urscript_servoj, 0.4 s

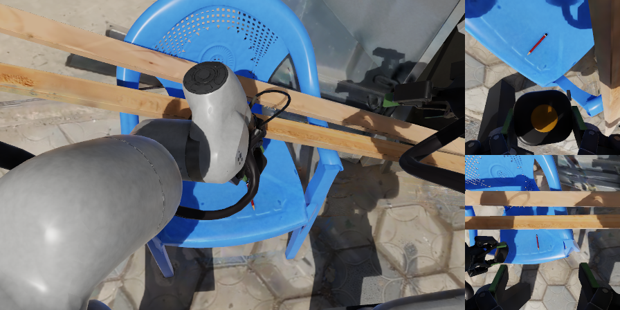R joints 3 -59 -15 -158 12 126 -3, 364 -315 452, 46 32 -83, -4 -92 -38, 91. L joints 25 -7 -67 -141 -33 147 -68, 374 -57 238, 4 -28 -96, 80 -56 20, 70. Camera -13 57 1024, 46 -8 -88, -9 -99 5
servoj([0.0506, -1.0301, -0.2560, -2.7631, 0.2077, 2.1951, -0.0444]) # right
rq_move(0) # right
servoj([0.4440, -0.1284, -1.1737, -2.4660, -0.5721, 2.5645, -1.1882]) # left
rq_move(59) # left

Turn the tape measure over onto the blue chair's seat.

servoj([0.1769, -0.9648, -0.4142, -2.7468, 0.4668, 2.1865, -0.0095]) # right
servoj([0.3916, -0.1475, -1.0150, -2.3701, -0.9426, 2.3170, -1.1006]) # left
rq_move(172) # left
